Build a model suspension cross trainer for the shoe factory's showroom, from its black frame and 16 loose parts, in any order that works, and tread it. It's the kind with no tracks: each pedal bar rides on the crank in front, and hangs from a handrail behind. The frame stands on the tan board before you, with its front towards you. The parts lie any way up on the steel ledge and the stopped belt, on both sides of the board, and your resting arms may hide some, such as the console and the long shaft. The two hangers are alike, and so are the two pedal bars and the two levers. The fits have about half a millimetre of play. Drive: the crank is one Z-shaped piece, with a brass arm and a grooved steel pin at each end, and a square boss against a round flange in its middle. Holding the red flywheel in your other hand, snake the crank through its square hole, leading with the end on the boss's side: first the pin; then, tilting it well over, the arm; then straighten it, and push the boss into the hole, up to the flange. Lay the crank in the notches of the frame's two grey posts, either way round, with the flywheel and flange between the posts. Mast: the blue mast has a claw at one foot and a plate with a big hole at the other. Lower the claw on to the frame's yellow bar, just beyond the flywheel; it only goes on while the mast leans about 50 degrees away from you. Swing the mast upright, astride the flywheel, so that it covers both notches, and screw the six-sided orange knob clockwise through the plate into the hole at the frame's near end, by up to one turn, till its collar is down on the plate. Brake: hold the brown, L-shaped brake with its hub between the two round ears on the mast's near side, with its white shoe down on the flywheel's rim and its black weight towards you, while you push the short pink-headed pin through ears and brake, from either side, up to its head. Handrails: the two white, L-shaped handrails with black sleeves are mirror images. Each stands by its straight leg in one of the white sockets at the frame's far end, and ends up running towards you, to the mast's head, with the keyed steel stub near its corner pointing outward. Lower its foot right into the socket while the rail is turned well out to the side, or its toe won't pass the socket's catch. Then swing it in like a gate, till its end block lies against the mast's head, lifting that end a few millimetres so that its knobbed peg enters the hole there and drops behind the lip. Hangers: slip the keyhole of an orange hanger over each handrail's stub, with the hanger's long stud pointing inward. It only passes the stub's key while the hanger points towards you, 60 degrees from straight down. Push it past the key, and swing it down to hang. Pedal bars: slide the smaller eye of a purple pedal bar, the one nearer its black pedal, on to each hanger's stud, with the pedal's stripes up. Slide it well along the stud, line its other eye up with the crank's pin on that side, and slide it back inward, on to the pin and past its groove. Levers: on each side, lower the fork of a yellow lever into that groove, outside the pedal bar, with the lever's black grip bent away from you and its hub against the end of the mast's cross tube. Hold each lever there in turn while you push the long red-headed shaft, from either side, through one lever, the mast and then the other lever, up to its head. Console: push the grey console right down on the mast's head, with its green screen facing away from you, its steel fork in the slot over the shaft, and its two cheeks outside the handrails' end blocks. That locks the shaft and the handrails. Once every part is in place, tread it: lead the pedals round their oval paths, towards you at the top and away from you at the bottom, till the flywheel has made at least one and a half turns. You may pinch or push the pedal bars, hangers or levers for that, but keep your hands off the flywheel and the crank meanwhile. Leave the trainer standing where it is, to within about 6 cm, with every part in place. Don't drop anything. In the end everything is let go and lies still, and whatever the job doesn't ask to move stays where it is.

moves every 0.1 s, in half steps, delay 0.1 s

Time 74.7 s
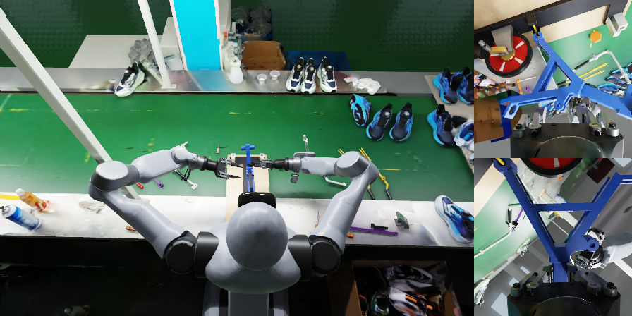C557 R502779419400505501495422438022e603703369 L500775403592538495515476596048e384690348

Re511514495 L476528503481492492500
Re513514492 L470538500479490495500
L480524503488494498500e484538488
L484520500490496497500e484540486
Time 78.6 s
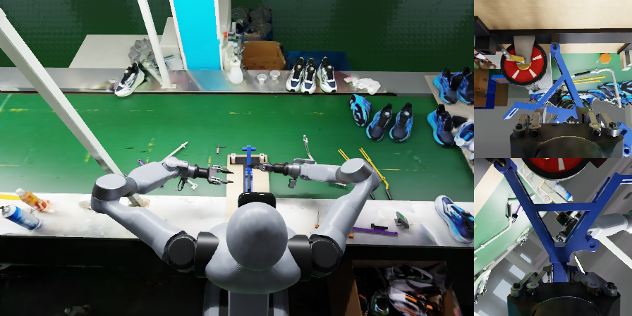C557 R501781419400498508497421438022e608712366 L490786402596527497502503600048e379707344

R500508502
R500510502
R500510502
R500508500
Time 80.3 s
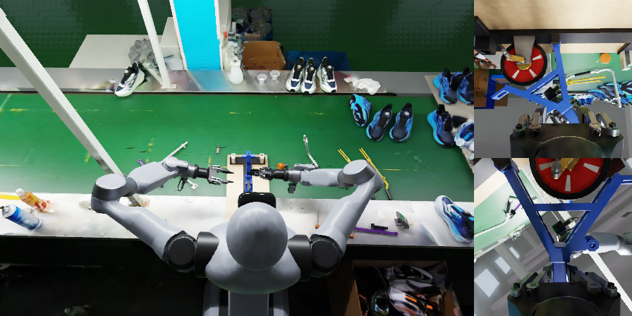C557 R501782411400497506497437422022e610712365 L490786402596527497502503600048e379707344

R504498453531498494490
R504500453531498494490e534496469
R504504453531498492490e540500465
R503504459530500494490
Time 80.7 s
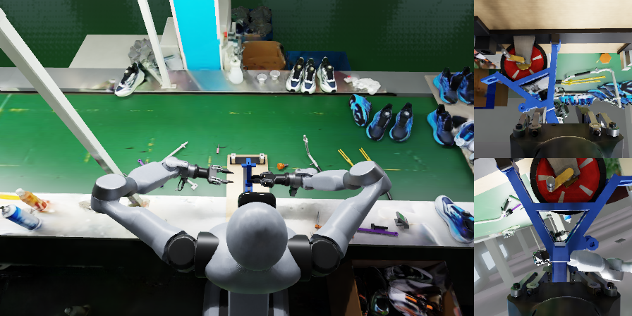C557 R501782400400501502497461408022e616708360 L490786402596527497502503600048e379707344

R501508460528500494490
R502510466524500495490e550532447
R500508472520502497490
R500504484512502498490
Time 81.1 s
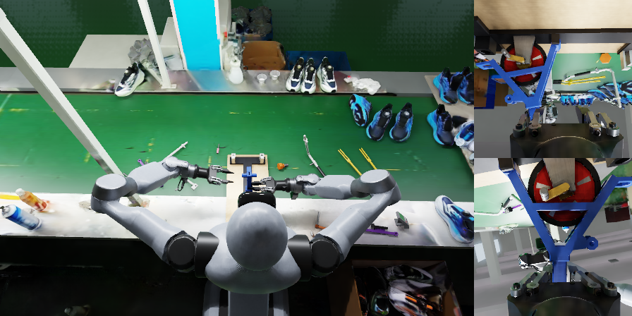C557 R501783392400505502497480402022e623711353 L490786402596527497502503600048e379707344

R500504488510502499490
R502506486512502498490e524524469
R502506488510502499490e522524469
R501502494
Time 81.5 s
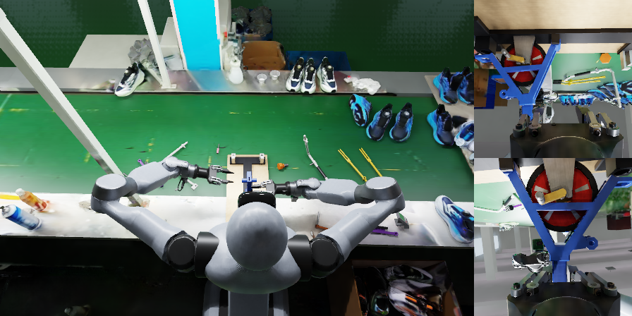C557 R501784389400506503497489401022e627715347 L490786402596527497502503600048e379707344

R501502492506502499490
R500506488510500501490
R502506488508500501490e513522478
R501502494
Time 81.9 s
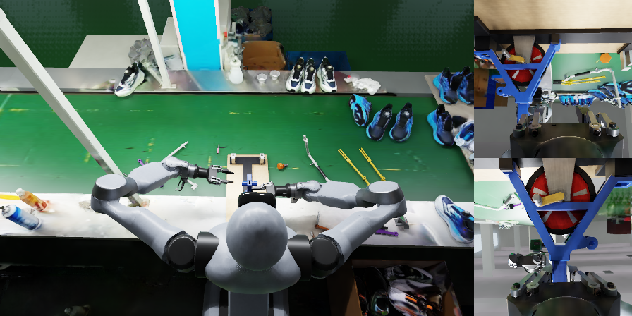C557 R501785387400506503497495400022e629717344 L490786402596527497502503600048e379707344

R500502498502502500490
hold
hold
hold
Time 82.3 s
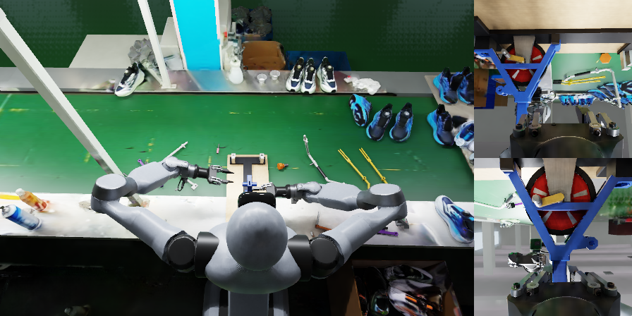C557 R501785387400506504496496400022e630719343 L490786402596527497502503600048e379707344

hold
R500500498500500500514
R500500498500500500513
R500500498500500500511
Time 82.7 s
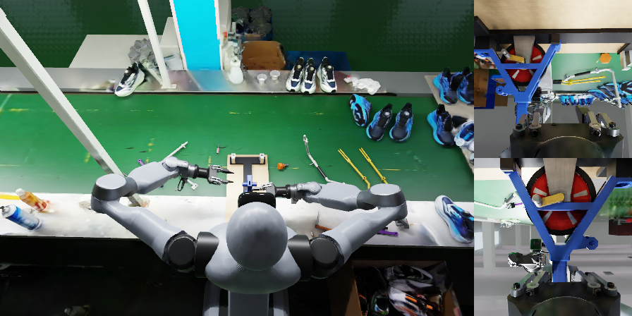C557 R501785387400506504496496400027e630719343 L490786402596527497502503600048e379707344

hold
hold
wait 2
R516500500
R530500500
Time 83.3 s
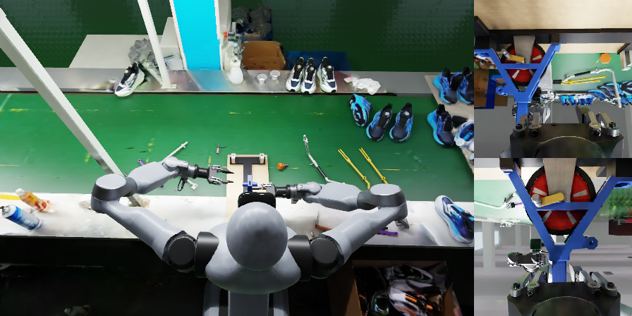C557 R502785386400506504496497400034e630719342 L490786402596527497502503600048e379707344

R535502504
R529500504
R523500503
R519500504
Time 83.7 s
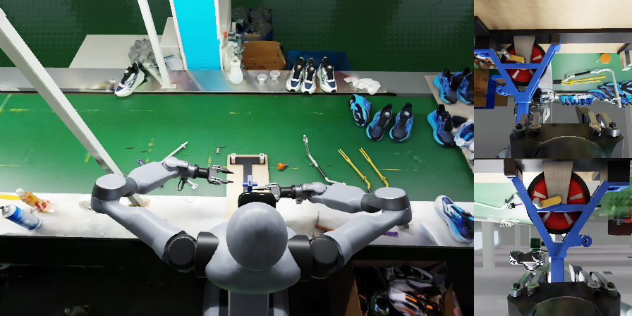C557 R507785386400506504496496400034e632718339 L490786402596527497502503600048e379707344

R519500504
R517500504
R517500504
R516500502
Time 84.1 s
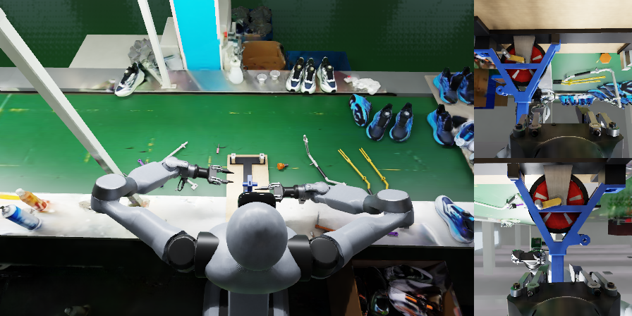C557 R511785386400506504496496400034e634718336 L490786402596527497502503600048e379707344

R512502502
R504502503
hold
hold
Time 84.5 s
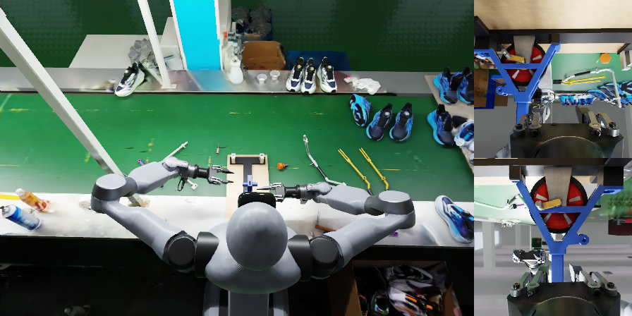C557 R513785386400506504496497400034e634718335 L490786402596527497502503600048e379707344

hold
R515514526502498484515 L505488507493486505500
R530526547506494467515 L512474513483474508500
R523510539507496479510 L514472502490484501500
R523512539505496479500 L516474500490484501500
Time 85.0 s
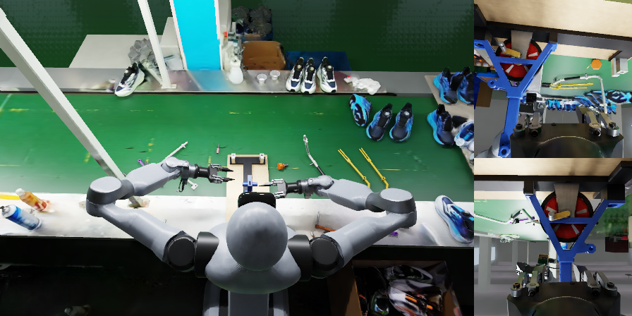C557 R516788391402518502498499400047e634715336 L491784404595531506491510599048e376705340

R530528545504494467500 L513474510483474506500
R521512542507498479500 L512472502490486503500
R523514537505498479500 L514472500490486503500
R534530546504494467500 L514472512485474506500
